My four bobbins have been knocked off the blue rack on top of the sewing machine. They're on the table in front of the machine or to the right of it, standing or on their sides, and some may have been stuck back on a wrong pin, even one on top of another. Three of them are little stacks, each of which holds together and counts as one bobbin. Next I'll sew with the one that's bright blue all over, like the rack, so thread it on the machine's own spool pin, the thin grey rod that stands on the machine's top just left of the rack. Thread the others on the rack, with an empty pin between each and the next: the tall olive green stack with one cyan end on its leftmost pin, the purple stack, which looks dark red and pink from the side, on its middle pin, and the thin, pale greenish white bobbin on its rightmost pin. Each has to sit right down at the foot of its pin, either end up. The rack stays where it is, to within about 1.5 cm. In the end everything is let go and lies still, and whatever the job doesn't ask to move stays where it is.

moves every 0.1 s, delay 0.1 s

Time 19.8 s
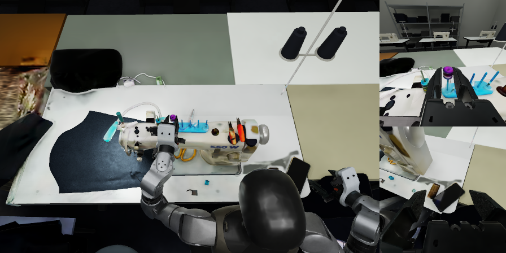C563 R606691303466561571592505540083e608680237 L483659343509509599600501490019e470687276

L501496499e494493498
Le496498495
hold
L502499501
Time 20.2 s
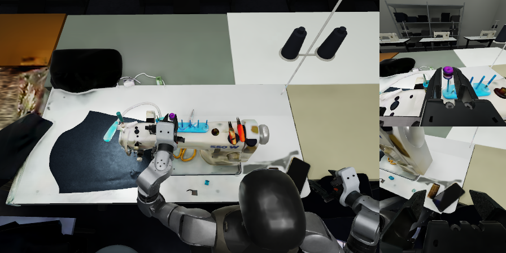C563 R606691303466561571592505540083e608680237 L483657342509511599600500490019e468684276

hold
hold
hold
hold
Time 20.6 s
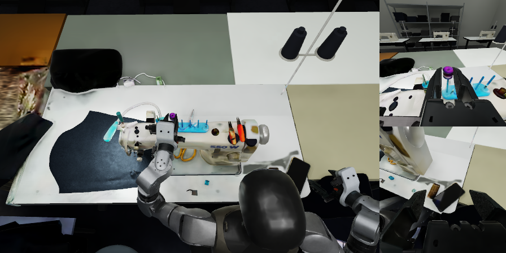C563 R606691303466561571592505540083e608680237 L483657342510510599600500490019e468684277

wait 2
L505491500
L509483499
L521486498500503500490
L529495498499504500490e492486500
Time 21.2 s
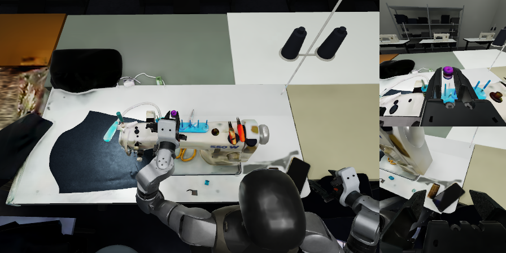C563 R606691303466561571592505540083e608680237 L485653342510509599600500490019e467681279

L532502499499504500490e495491499
L532504498500504500490
L522510499500503499490
L512511499
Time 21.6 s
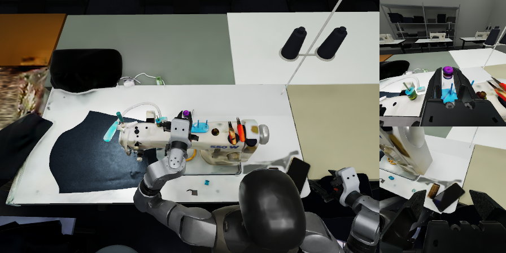C563 R606691303466561571592505540083e608680237 L495653342515510598599499485019e465678279

L503508500e500505495
L499502500e498500496
hold
L498498500
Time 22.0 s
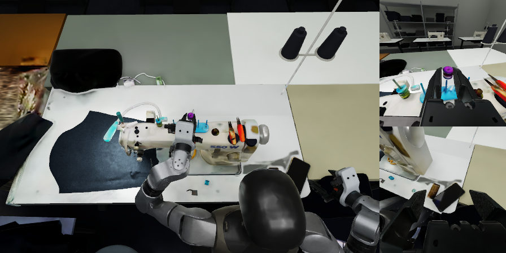C563 R606691303466561571592505540083e608680237 L497656342516510598599499484019e466680279

L498499500
L498499500
L498499500
hold
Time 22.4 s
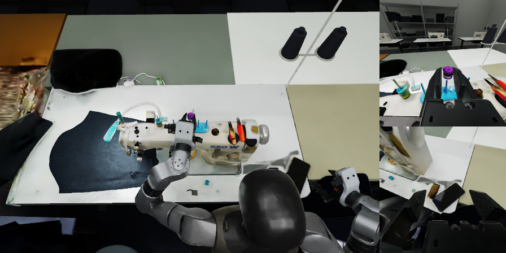C563 R606691303466561571592505540083e608680237 L497656342515510598599499485019e466680279

hold
L499502500
L499504500
L500507501
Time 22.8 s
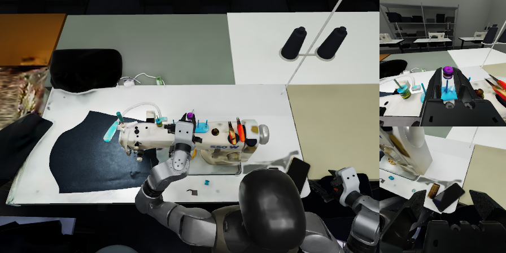C563 R606691303466561571592505540083e608680237 L497656342515510598599499485019e466681278

L501509501
L501507500
L500503500
hold
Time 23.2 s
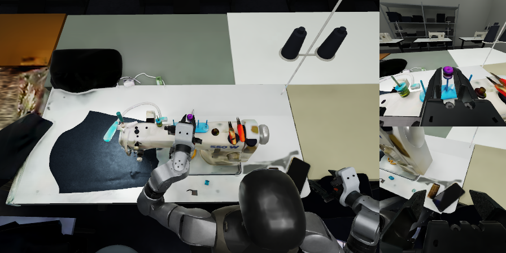C563 R606691303466561571592505540083e608680237 L497659342515509598599499485019e467683277

hold
hold
hold
hold
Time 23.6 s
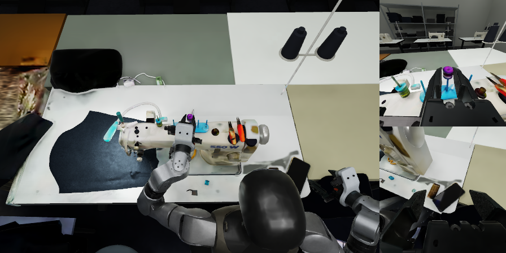C563 R606691303466561571592505540083e608680237 L497659342515509598599499485019e467683277

hold
hold
L500502500
L500504500
L500505500
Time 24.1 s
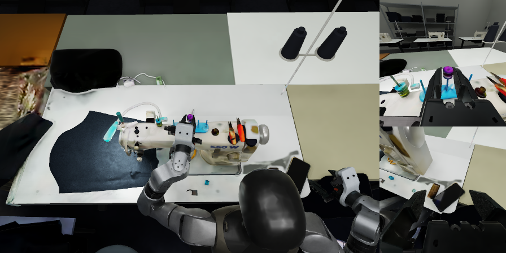C563 R606691303466561571592505540083e608680237 L497659342515510598599499485019e468684277

L501504499
L500504499
L501504499
L500502500
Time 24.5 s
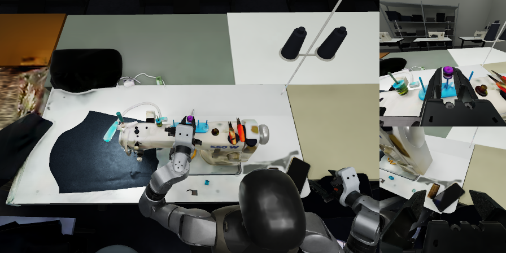C563 R606691303466561571592505540083e608680237 L497661342515510598599499485019e468685276

hold
hold
hold
L501509500
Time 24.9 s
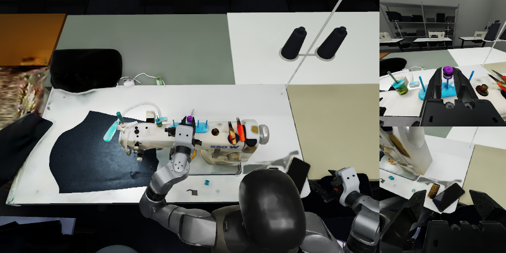C563 R606691303466561571592505540083e608680237 L497662342515510598599499485019e469686275

L501518500
L500523500
L500523500
L502516500
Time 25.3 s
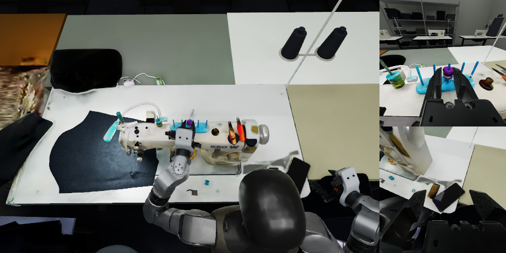C563 R606691303466561571592505540083e608680237 L497669342515511598599498485019e471691271

L502510501
L502503501502501501514
L502500500501501501507
L502499500
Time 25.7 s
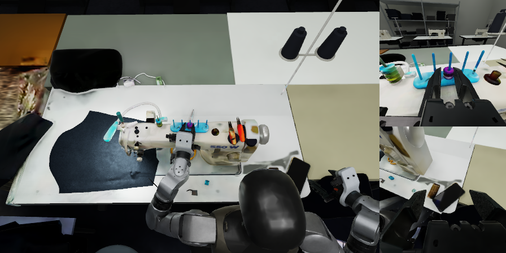C563 R606691303466561571592505540083e608680237 L496673342514510598599499486025e473694267

L503499499
L503499499
L503499499
L503499500
L502500500
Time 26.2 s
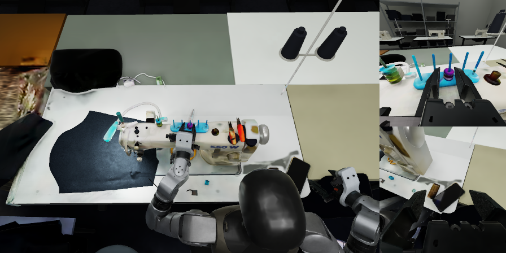C563 R606691303466561571592505540083e608680237 L497673342515510598599500485026e473694267

hold
hold
hold
L498497488
L496495477
